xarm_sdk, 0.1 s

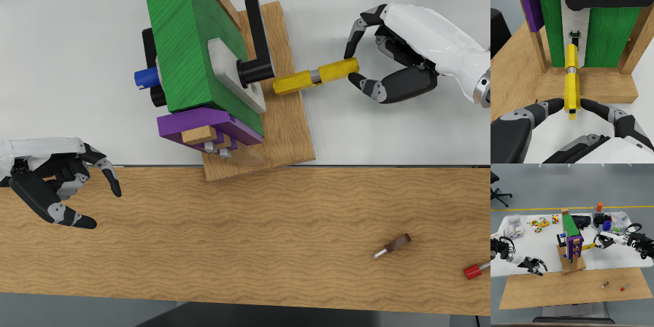R 482 -114 157, -28 82 -50, 94 33 0, 17, tips -4 117 203, -4 155 208, -13 120 143, -34 125 144, -52 130 146. L 291 159 169, -51 -80 -30, 68 -17 -71, 49, tips 11 100 207, 12 170 214, 20 119 144, 41 125 145, 59 131 146. Camera 317 -162 859, 6 22 -97, 12 -97 -21
right.set_servo_cartesian([482.4, -113.8, 156.5, -179.7, -59.7, 108.9])
right.set_gripper_position(138)
right.move_thumb(-3.5, 117.1, 202.9)
right.move_index(-3.8, 154.9, 208.1)
right.move_middle(-12.8, 120.2, 143.4)
right.move_ring(-33.8, 124.5, 144.4)
right.move_little(-51.9, 130.4, 146.2)
left.set_servo_cartesian([291.5, 158.7, 168.9, -113.2, 39.4, 132.2])
left.set_gripper_position(398)
left.move_thumb(10.7, 100.4, 207.4)
left.move_index(12.3, 169.6, 213.8)
left.move_middle(20.2, 119.3, 144.0)
left.move_ring(40.6, 125.4, 144.9)
left.move_little(58.5, 130.7, 145.6)

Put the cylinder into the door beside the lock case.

right.set_servo_cartesian([481.6, -105.5, 159.2, -180.2, -60.3, 108.9])
right.set_gripper_position(0)
right.move_thumb(-3.5, 116.9, 202.9)
right.move_index(-3.8, 155.1, 208.1)
left.set_servo_cartesian([291.5, 158.7, 168.9, -113.1, 39.5, 132.2])
left.set_gripper_position(448)
left.move_index(12.3, 168.8, 213.6)
left.move_middle(20.2, 119.3, 143.8)
